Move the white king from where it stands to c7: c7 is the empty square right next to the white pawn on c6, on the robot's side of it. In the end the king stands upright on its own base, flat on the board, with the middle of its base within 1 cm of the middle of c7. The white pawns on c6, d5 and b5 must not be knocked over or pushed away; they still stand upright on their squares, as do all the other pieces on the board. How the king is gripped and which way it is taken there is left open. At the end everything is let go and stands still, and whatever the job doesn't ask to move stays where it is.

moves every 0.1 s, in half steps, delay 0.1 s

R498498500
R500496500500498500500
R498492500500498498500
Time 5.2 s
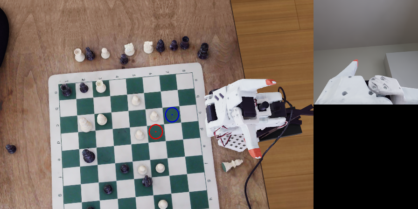C574 R547691308553416504485495599114

R490486499501498492500
R486480498501500490500
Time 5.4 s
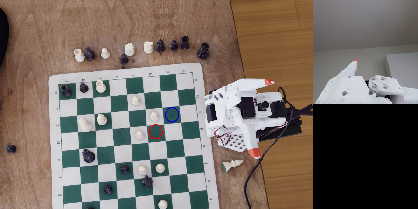C574 R546690307551414504485495599114

R482474498500500486500
R476470497500500482500
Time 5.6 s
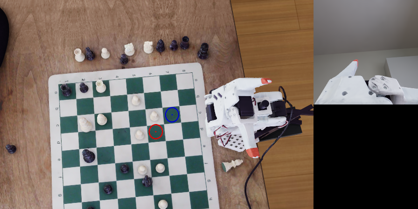C574 R544688307546411503485496599114

R472470498501500480500
R466468497501500478500
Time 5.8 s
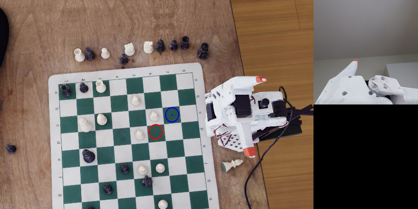C574 R541685307539408502486496599114

R460464497503502476500
R456464496501502474500
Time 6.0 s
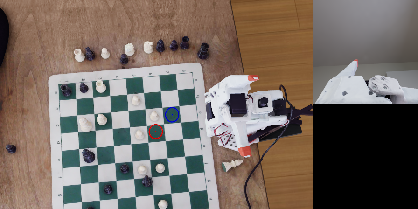C574 R537681306530405501487497599114

R450466495502500470500
R446466495502500468500
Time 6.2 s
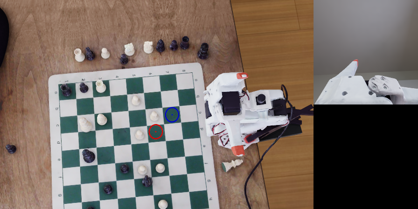C574 R531678306518402500487497599114

R440468494502502468500
R436470495503502466500
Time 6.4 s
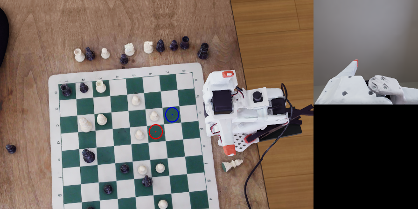C574 R524674306505400499488498599114

R430474497503504462500
R428478496503504460500
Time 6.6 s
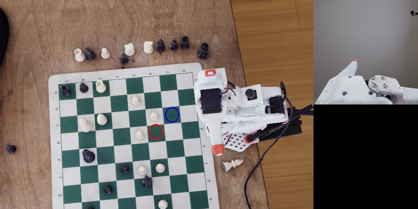C574 R517672305490400498489499599114

R424484496503502460500
R422488496503502460500
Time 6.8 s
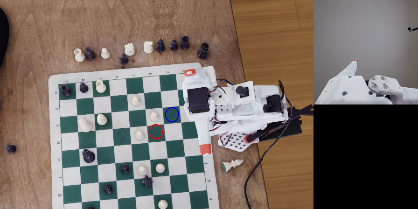C574 R508670304474403497490500599114

R420496497504504458500
R420502497504504458500
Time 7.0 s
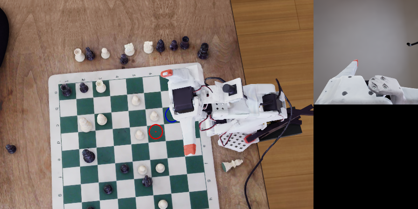C574 R499669304458409496490500600114

R417510499504504456500
R417516501502504454500
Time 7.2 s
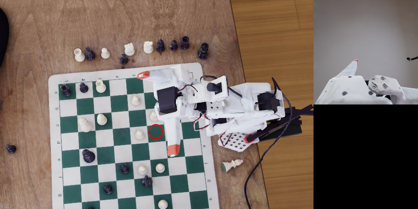C574 R490671303443418495492500600114

R419522503502504454500
R423530504504504454500
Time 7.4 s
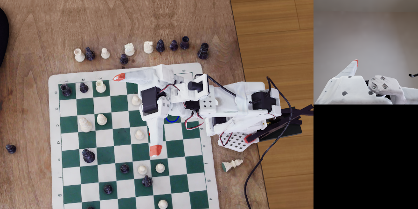C574 R481673303429430495493500600114

R427538504504504454500
R429544505502504452500
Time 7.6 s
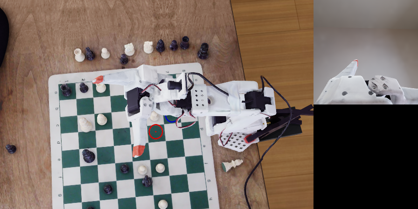C574 R472677304417445496495500600114

R435548505502504452500
R441554506504504454500
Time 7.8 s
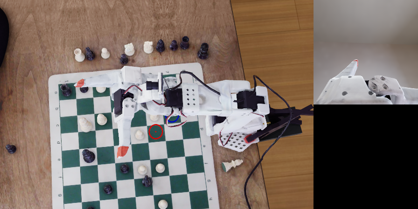C574 R465683304408462496496500600114

R446558509504504454500
R453562508502504452500
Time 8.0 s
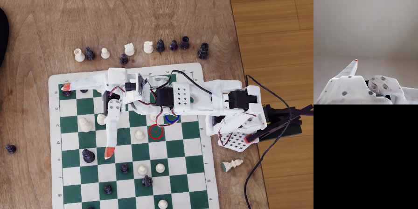C574 R459690304402480497497498600114

R460562509502504454500
R466564510502504456500
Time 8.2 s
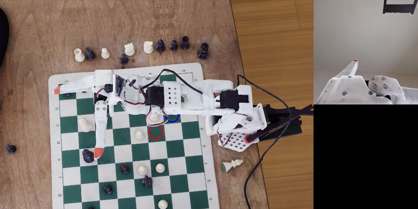C574 R454697305400499498498498600114

R472566510502504456500
R479568509502504456500
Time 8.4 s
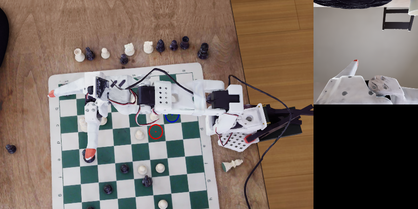C574 R451705306401517500499497600114

R485568508500502458500
R491566509500502458500
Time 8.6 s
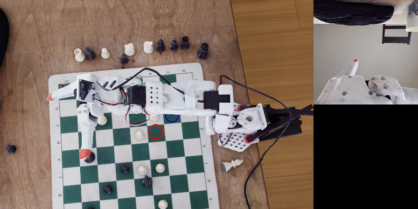C574 R449713307406534501499497600114

R499562508499502460500
R503558508501502462500
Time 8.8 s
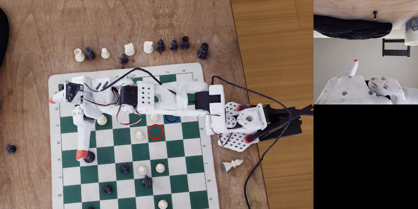C574 R449720307413549502500496600114

R507556507501502462500
R509554507499502464500
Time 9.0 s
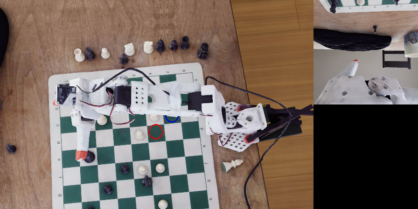C574 R449727308422562502500496600114

R513548508501502466500
R515544506500502468500
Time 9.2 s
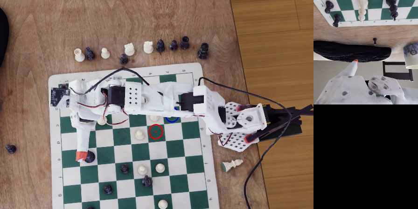C574 R452735309435576503500496600114

R517542506500502470500
R517538506500502472500
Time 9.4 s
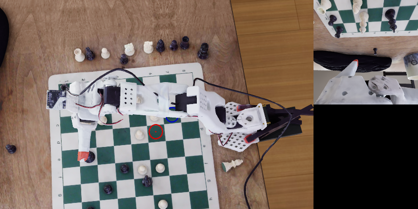C574 R453738309442581503499496600114

R518532504499502474500
R518528502499502478500
